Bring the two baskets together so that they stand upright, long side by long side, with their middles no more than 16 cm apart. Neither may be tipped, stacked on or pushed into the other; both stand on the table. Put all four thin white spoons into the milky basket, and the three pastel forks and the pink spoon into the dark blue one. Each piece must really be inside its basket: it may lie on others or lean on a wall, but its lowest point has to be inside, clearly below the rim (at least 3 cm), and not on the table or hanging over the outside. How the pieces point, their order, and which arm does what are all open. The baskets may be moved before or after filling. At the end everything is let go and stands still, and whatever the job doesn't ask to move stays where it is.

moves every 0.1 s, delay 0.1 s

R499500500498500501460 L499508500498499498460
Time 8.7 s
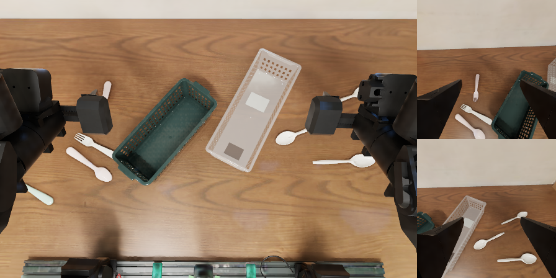C575 R567614301503562578600499497085 L439612302501562578600502497086

R498500501497501502460 L498516499497498497460
R493505503489503507469 L493533497489491490461
R488508505483505511490 L490546496483485483483
R483524507476508514507 L486555494476477479500
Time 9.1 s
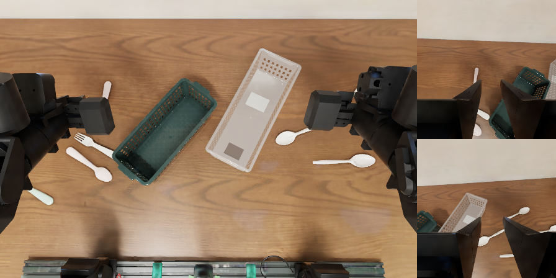C575 R565615302502569572600504494036 L438621302501570572600493505030

R479537509473509515500 L485558492473473478500
R478550511471510515500 L484558492472470480500
R477555511471511514500 L483558492472468483500
R477557511472511512500 L483557492473466487500
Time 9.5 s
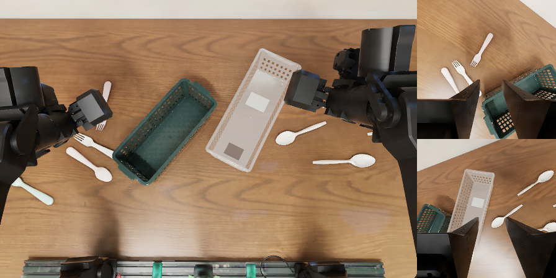C575 R557631306492590543595519476040 L431644298500591540585478549032

R477556510473511510500 L483557492473466490500
R482551508481508506500 L485556493477471493500
R487547506487505504500 L489555495481476496500
R494531504494503502500 L493542497489486499500
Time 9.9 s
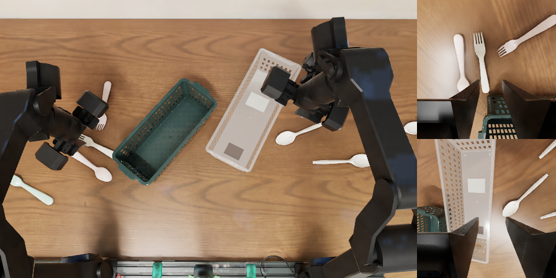C575 R549655310484598513588520457040 L425669295500600503550497587032

R496517502 L497531499495494500500
R498506501 L499515500
L500506500
hold
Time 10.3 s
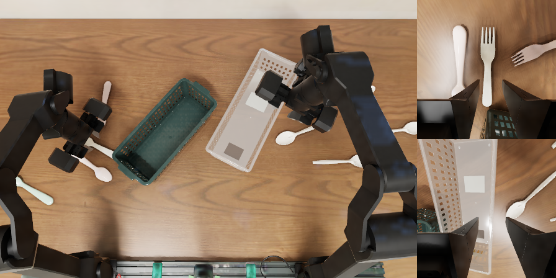C575 R548659310483598511587520456040 L424677295500600499545501590032

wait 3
R500503500 L500503500
R500507499 L500507499
R498517501 L500516498
R496526502 L500524498
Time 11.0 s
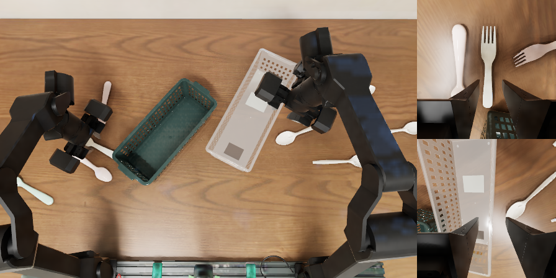C575 R548662310483598511587520455040 L424679295500600499545501590032

R495526503 L500522499
R496521502 L500515500
R497511502 L500509501
R499504500 L500507500
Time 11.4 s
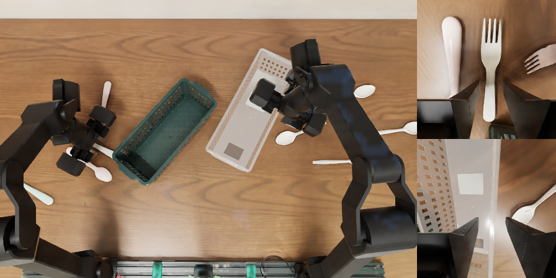C575 R546671311483598511587520455040 L424687294500600499544501590032

L500504500
L501503499
L500502500
L500503499
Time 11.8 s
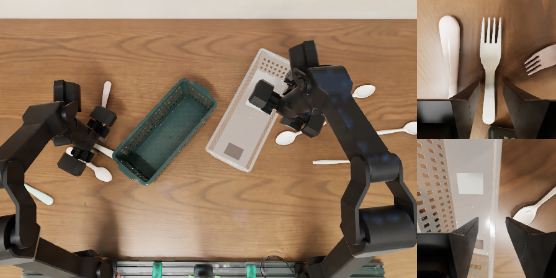C575 R546671311483598511587520455040 L424687294500600499544501590032

L500502499
L500502499
L500503499
L501502500
L500502499
L500502499
R500500500500500500474 L500502499
R500499500500500500474 L500503499
R501500500500500500474 L501503499
R500500500500500500494 L500502499
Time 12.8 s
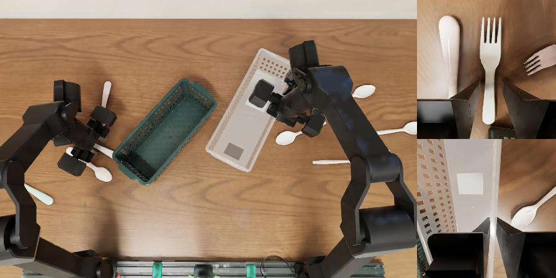C575 R546671311483598511587520455005 L424687294500600499544501590032

R500500500500500500495 L500502499
R500500500500500500495 L500502499
R500498500500500500495 L500503499
R500497500 L501503499
R497494497 L500502499
R495492494 L500503499
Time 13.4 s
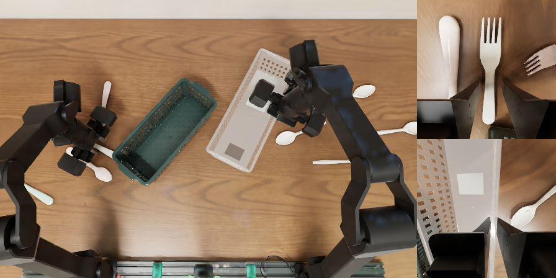C575 R546671311484598511587520455005 L424687294500600499544501590032

R488494485500502500495 L500503499
R483496478500503500495 L500502499
R478499473500504501495 L500501499
R477500473500504501495 L501500499
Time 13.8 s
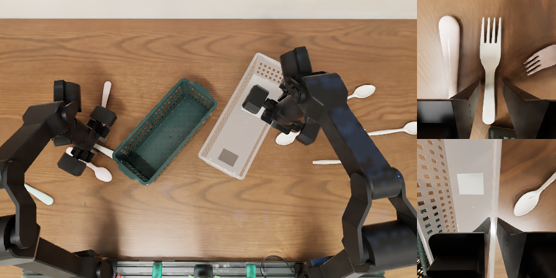C575 R540668303484598512586520453005 L424687294500600499544501590032

R477501472500504500495 L501499500500500500494
R477500471500504500495 L500499500500500500494
R477500471500504501495 L500499499499500500471
R477500471500504501495 L499500499499500500477
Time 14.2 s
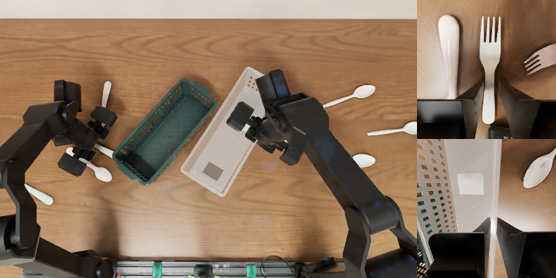C575 R530668291484598512583520448005 L424687294500600499545501589013

R477500472500504500495 L499500500500500500487
R477500471500504500495 L500500500500500500489
R477500471500504501495 L499496502500500500489
R477500472500504501495 L497492502500500500489
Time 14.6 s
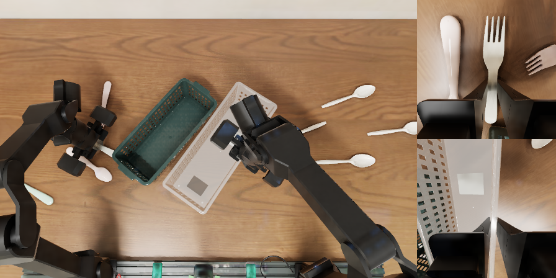C575 R520668280484598514580521443005 L424687294500600498544501590011

R480501475500504500495 L492472504
R482501478500503500495 L488455505
R489503486 L490442508501506501490
R494505493 L495440507501511500490
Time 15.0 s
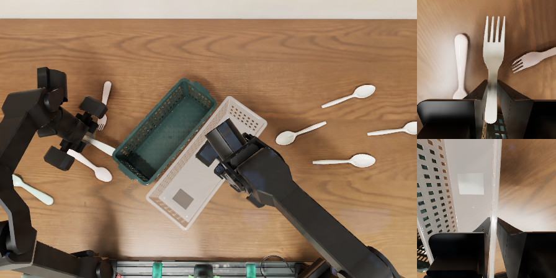C575 R512669272484598514577521440005 L420672297500600498546502589011

R499507498 L509453506501521500490
R499507500 L520469503501527500490
R500505500 L530487501501531500490
R500502500 L533495500502532500490
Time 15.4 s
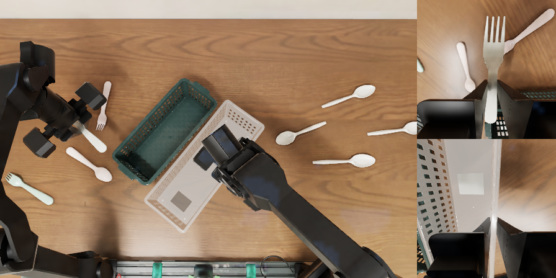C575 R512671271484598515577521441005 L427658298500600500573500568011

R501501500500501500525 L534500498501532500490
R500501500500501500525 L535500499502532500490
R500501500499501500522 L534500499502532501490
L534500499502532501490
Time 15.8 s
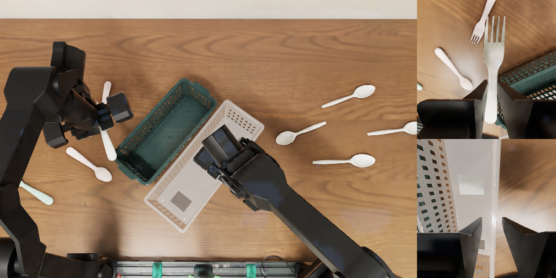C575 R512671271484598515577521440031 L440658298501600502596498529011

R501494499 L534500499502532501490
R502487498 L534500499502532500490
R505478497 L535499498502532501490
R506472497 L535499499503531501490
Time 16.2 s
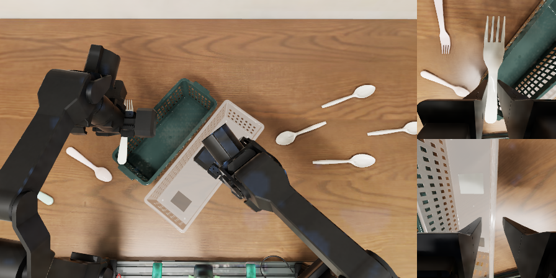C575 R513668271485598514577521440031 L452658297502600504599498490011

R514481505499503499500 L534499499503531501490
R522493513498505499500 L533500499503531501490
R540499526497510498500 L527500500503526501490
R552500535495514497500 L522499500502520501490
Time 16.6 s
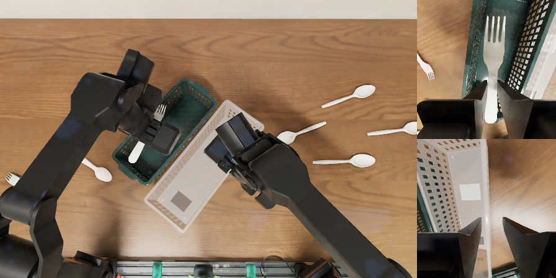C575 R522662275487598513572519434031 L467658296504600506584500445011

R560499539494516496500 L512499500501511501490
R561500540494515496500 L505500500500505501490
R562501541495516495500
R562501541496516495500
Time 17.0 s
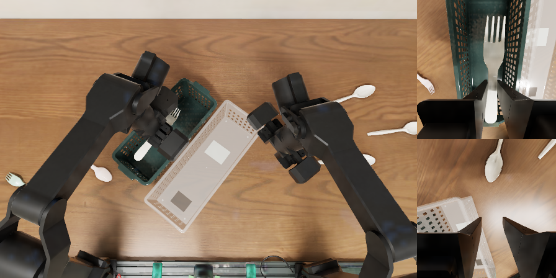C575 R547662291494600507557509418031 L470658296504600506578501437011

R556512537496515496500
R551523533497513497500
R533532522497508497500
R518535513499505498500
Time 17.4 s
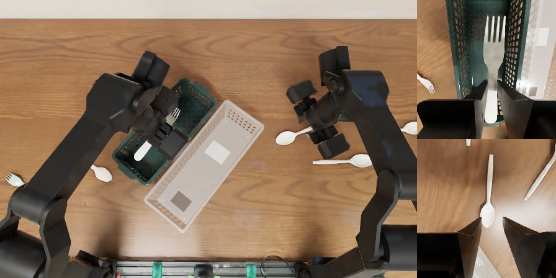C575 R566668302500600503542503409031 L470658296504600506578501437011

R505524505
R502512502
R500503500
R500502500
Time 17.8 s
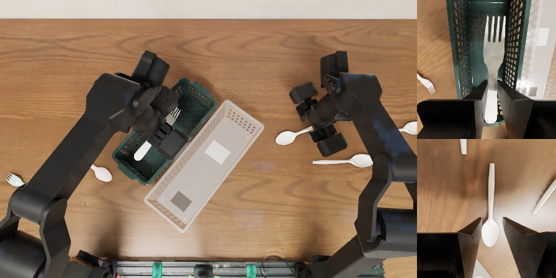C575 R569677304501600503540502408031 L470658296504600506578501437011

hold
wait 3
R500504500 L499503498
R500507501 L499505497500499499490
R501518501 L500518498
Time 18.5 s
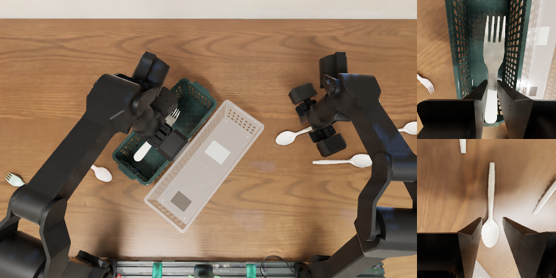C575 R569677304501600503540502408031 L470658295504600506578501438011

R501526501499501500500 L500529500501498500490
R501524501 L501538501
R500517501 L502542504
R500510500 L502535503
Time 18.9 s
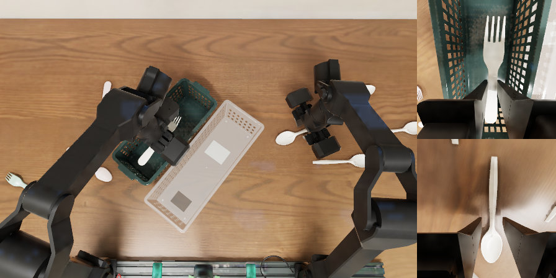C575 R569686305501600502539501408031 L470670295504600507579501439011

R500507500 L502525503
R500504499 L501512502
R500503500 L500505501
R500503499
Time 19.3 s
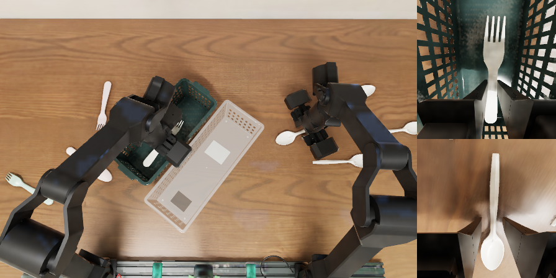C575 R569688305501600502539502408031 L470679296504600507579501439011

R500502499
R500502499
R500502499
R500502499
R500502499
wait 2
R500502499
R500502499
R500501499 L500500500500501500514
R500500499 L500499500500500500511
R500498499500500500495 L500494500500500500510
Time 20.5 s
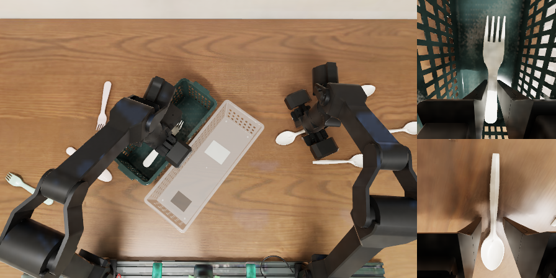C575 R569688305501600502539502408031 L470679296504600507579501439026

R500498500500500500495 L500489500500500500495
R500498500500500500473 L499472498
R500499500500500500477 L498457497
R500500500500500500489 L487457494500509501510
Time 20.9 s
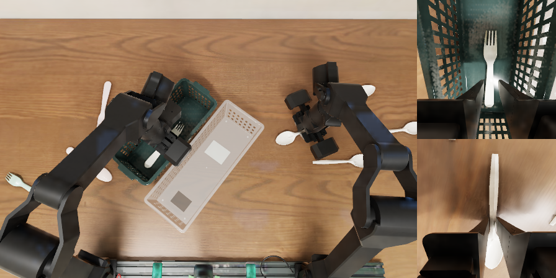C575 R569688305501600502539502408009 L470672296504600507579501439021

R500500500500500500493 L477467492500518502510
R500495500500500500493 L459484488500533504505
R500491500500500500493 L447495485500543505500
R499471499 L439501482499550506500
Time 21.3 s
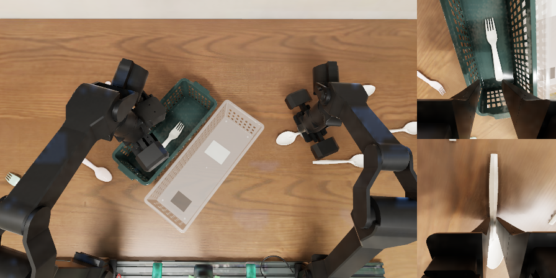C575 R569686305501600502539501408007 L455660292503600505548503412032

R499454497 L437501482499551506500
R488442493500497501493 L437503482499552505500
R476441487499495501493 L437506481498551505500
R456457479499491501493 L446520484498544504500
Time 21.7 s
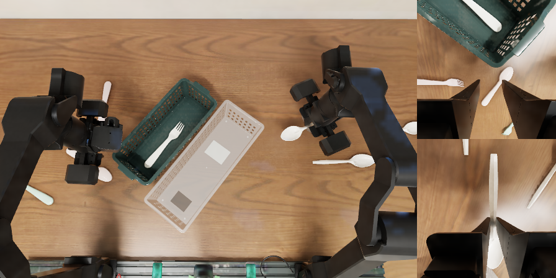C575 R565665303500600502542501409007 L430661285502600502479502402032

R444473473499488501493 L455532488499537503500
R435490470498486502493 L474535494499522501500
R433497469498486502493 L487532497499511501500
R432501468498486502493 L497520500500503500500
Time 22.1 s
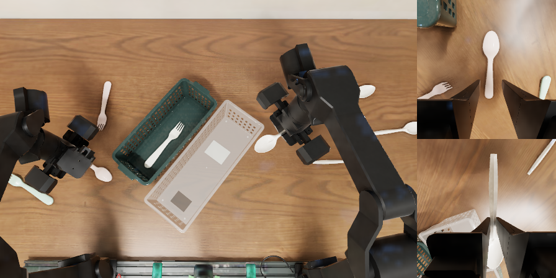C575 R543658294499600500556501417007 L418672283501600500446501416032

R432501468498486502493 L499509500
R433500469498486502493
R433499470498486503493
R440499473499487503493
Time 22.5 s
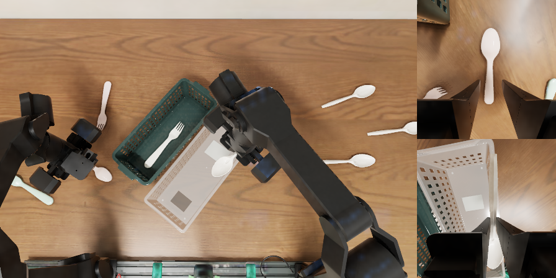C575 R516658282496600498571501430007 L417676283501600501446501416032

R448500476499489502493
R468500485499493501493
R483500492500496500493
R495500498
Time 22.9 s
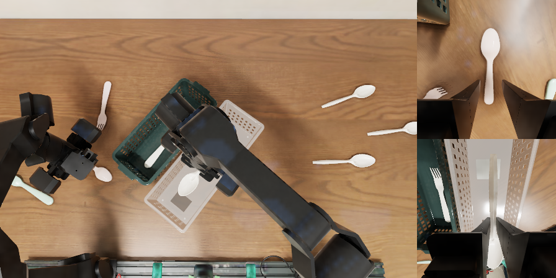C575 R497658275494600496580502440007 L417676282501600500446501416032

hold
hold
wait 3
R503503500 L498503500
R506506500 L498507502
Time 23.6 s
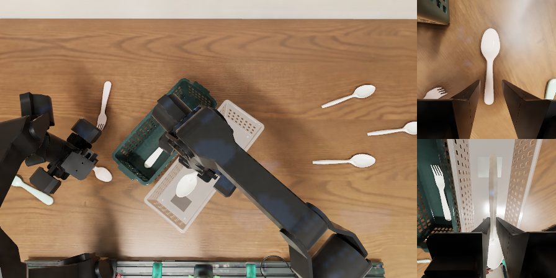C575 R497658274494600496580502440007 L417676282501600500446501416032

R506518500500501500493 L497518501
R504528500 L498526502
R501538499 L499523501
R498542498 L499516501
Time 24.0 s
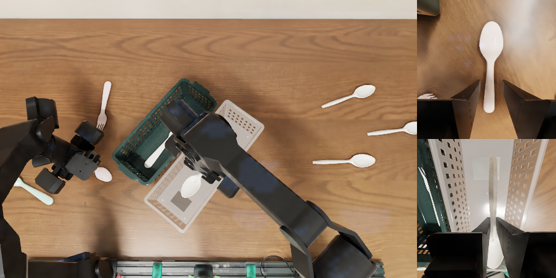C575 R499668274494600496579502439007 L416684283501600501446501416032

R497536498 L500509500
R498527499 L500506499
R499513500 L500503500500500500494
R499505500 L500502500500500500494
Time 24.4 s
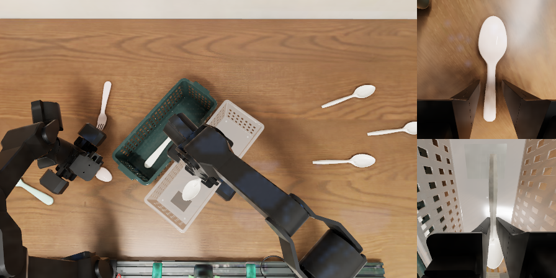C575 R498679273494600496580502440007 L416687283501600500446501416029

R499500500500500501514 L500500500500500500472
R500499500500500501511 L500500499500500500476
R500494500500500500510 L500500499500500500487
R500488500 L500500500500500500489
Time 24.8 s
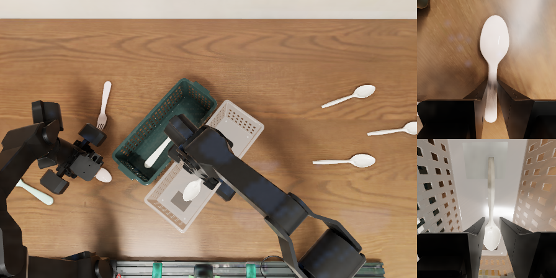C575 R498679273494600496580502439017 L416687283501600500446501416011

R502471501 L500496500500501500489
R504457502 L500491499500500500489
R515458504500503500515 L501471500
R527468505500506499515 L502453500
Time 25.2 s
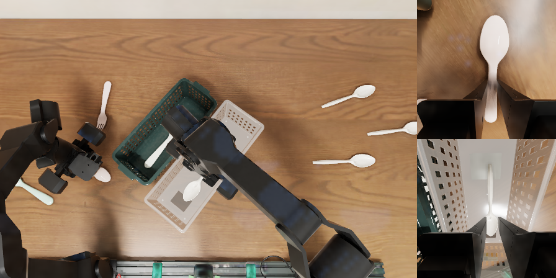C575 R501665274494600495579502438025 L416683283501600501445501416011

R547484507501512499507 L513441504500491500490
R562494509501516499500 L524440509501483499490
R572501510501518498500 L543455518502469497490
R573501510501518497500 L556471525502460496490
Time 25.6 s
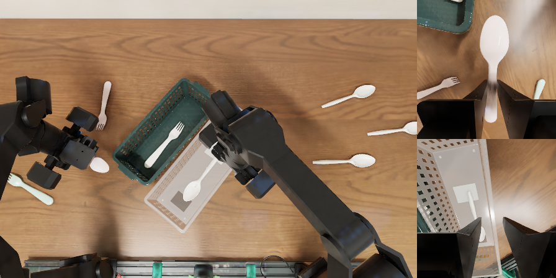C575 R523661276495600497564501424032 L425660287501600501464502407011

R573501509501519498500 L566487529501453495490
R573501509501519498500 L567495531501452495490
R574501510501519498500 L568499531501452495490
R574500511501518498500 L568498531501452495490
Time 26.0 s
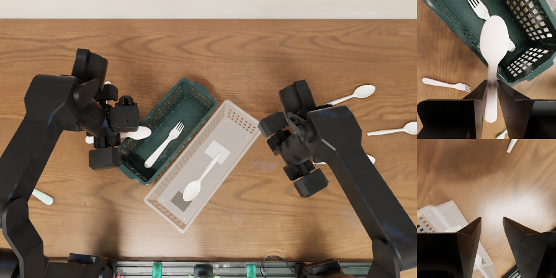C575 R550661279498600499545500411032 L449658296503600504522503403011

R573500510501518498500 L562498528500455494490
R574500510502519498500 L556498525500459495490
R571507510502518498500 L538499517500473496490
R568515509502517499500 L522499510500484498490
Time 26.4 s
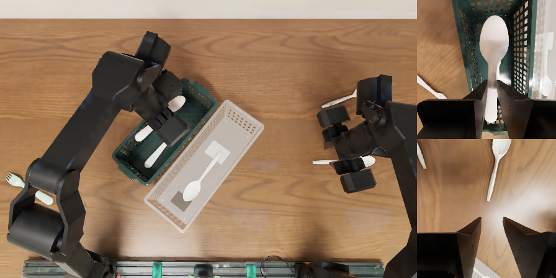C575 R579662282500600501520501402032 L473657306504600506573501432011

R550528508501512499500 L507500505500494499490
R533536506501508499500 L502500502
R514530503500504500500
R505519501
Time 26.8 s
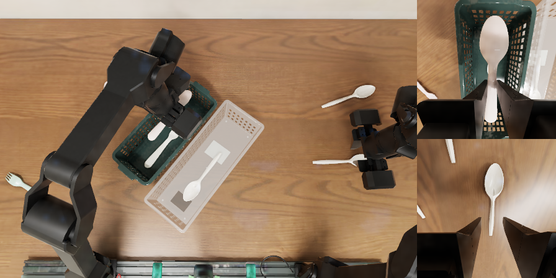C575 R598674285502600502504502400032 L477658307505600507579500439011

R501508500
R500503499
hold
hold
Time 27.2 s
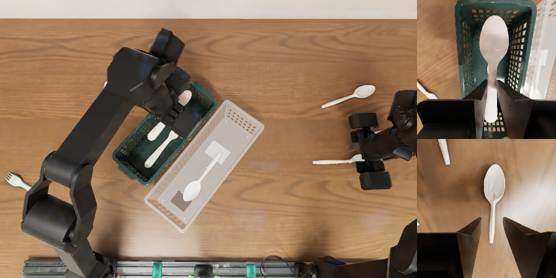C575 R598676284501600501504501400032 L477658307505600507579500439011

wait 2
R499503499 L499503498
R498507497 L500505496
R497518496 L500518496
R497526497 L501529498
R498524498 L501538500
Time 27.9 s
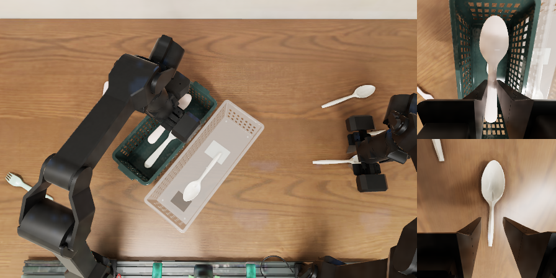C575 R597681283502600501504501400032 L477662306505600507579500439011

R499517500 L502542503
R500509500 L502535503
R500505500 L502526503
R500503499500501500494 L501513502
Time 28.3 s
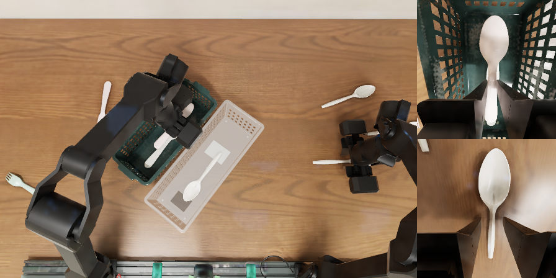C575 R597687283502600502504501400032 L477677307505600507579500439011

R500502500500501500494 L500506500
R500500500500500500471 L500501500500501501514
R500500500500500500477 L500500500500501501511
R500500500500500500488 L500494500500500500510
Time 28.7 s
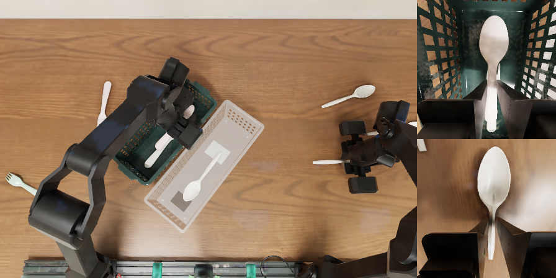C575 R597688283502600501503501400007 L477679307504600507579501438026

R500500500500500500493 L500490499499500500495
R500495500500500500493 L498471498
R500491500500500500493 L497455498
R500470500 L486457503500496500510
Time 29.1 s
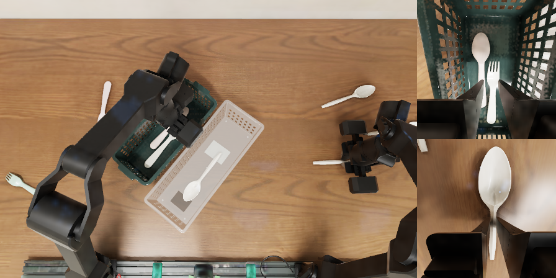C575 R597687283502600501503501400007 L477672307504600507579501438021

R498454498 L475467507499492500510
R486442498501496499493 L455483515499486500505
R474441498501492499493 L440493520497482501500
R453456499501487499493 L431499523497479501500
